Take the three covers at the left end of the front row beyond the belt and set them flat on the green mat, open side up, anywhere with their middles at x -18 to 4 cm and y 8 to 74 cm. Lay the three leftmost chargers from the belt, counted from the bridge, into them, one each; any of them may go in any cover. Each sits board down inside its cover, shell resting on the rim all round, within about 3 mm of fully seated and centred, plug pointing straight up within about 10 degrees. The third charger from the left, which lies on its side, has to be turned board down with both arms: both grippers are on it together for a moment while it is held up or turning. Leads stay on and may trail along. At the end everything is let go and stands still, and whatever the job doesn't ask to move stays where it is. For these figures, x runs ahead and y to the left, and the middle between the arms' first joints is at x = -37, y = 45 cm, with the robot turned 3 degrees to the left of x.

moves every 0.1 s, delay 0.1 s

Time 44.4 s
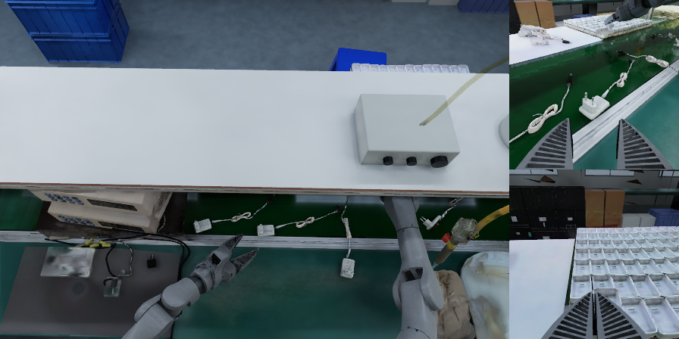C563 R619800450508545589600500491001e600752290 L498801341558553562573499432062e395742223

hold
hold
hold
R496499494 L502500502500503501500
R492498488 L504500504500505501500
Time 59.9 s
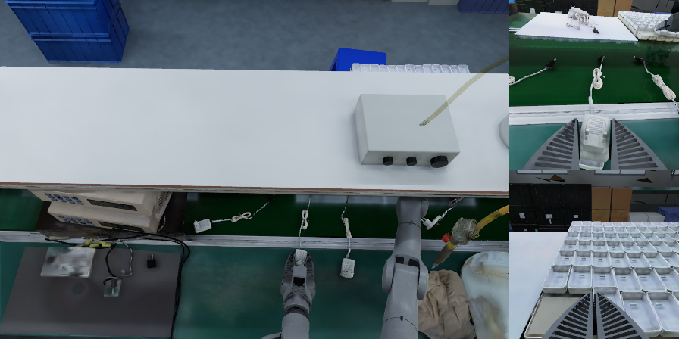C563 R631807451502545589600500498001e589743302 L540805331515559580599492487042e466775213

R498488496
R499484495
R500485494
R501491496
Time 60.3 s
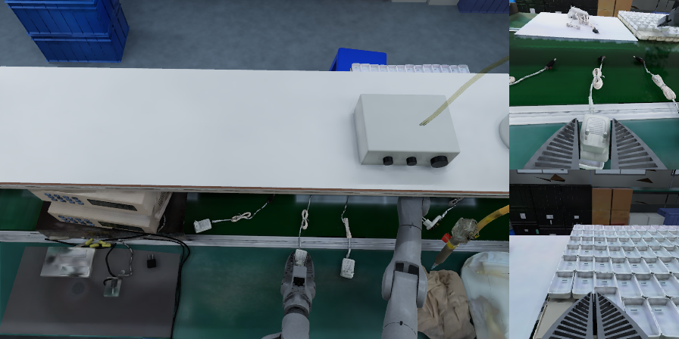C563 R629802450502546589600500498001e590748298 L540805331515559580599492487042e466775213

R502498497
R502501499
hold
hold
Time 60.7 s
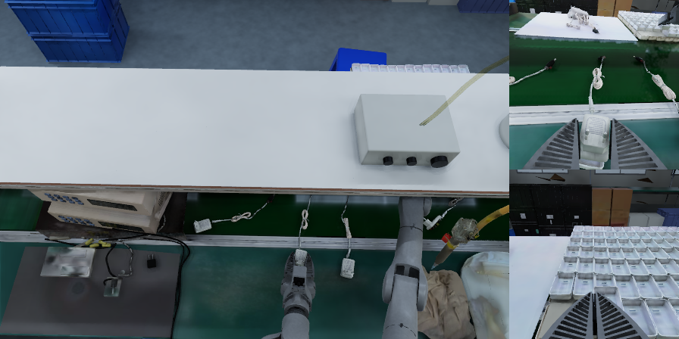C563 R629801449502546589600500498001e590749297 L540805331515559580599492487042e466775213

R501497501
R501497500
R501497500
hold
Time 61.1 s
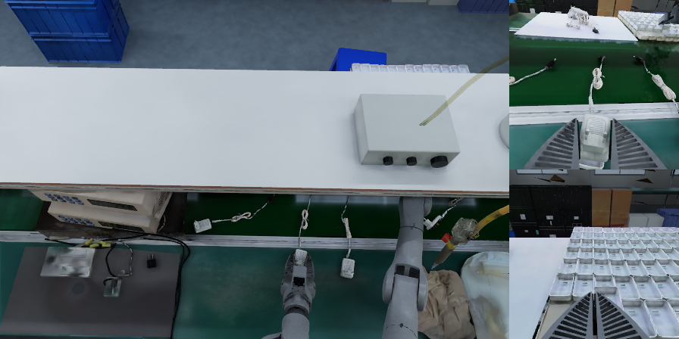C563 R629800449502545589600500498001e590749297 L540805331515559580599492487042e466775213

R500503499
R500502499
hold
hold
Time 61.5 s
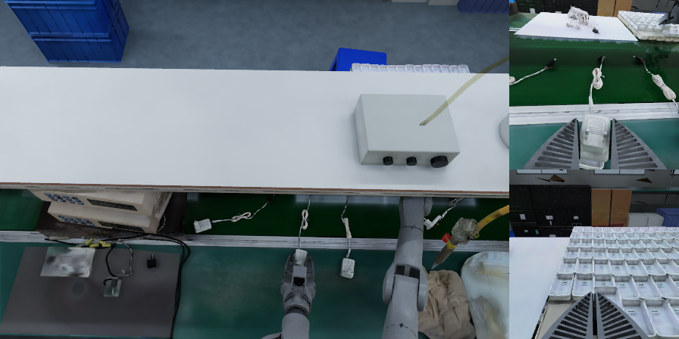C563 R630800449502546589600500498001e590749297 L540805331515559580599492487042e466776213

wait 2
Re500500500 Le497502504
L499501499500499500490
Re500500500 Le497502504
L500501498499498499490
L501503499
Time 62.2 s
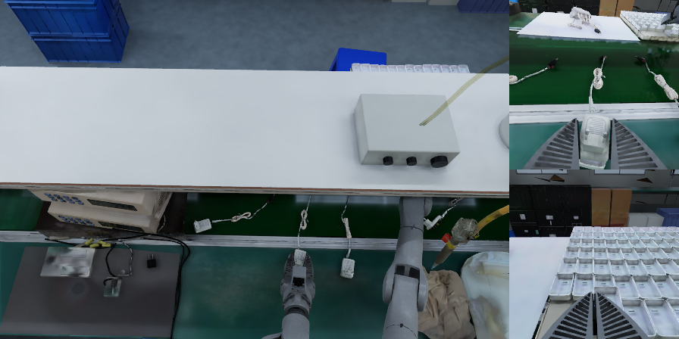C563 R630800449502546589600500498001e590749296 L539805331514559580599492489042e466776213

L502505498
L502506498
L501506499
L501506499
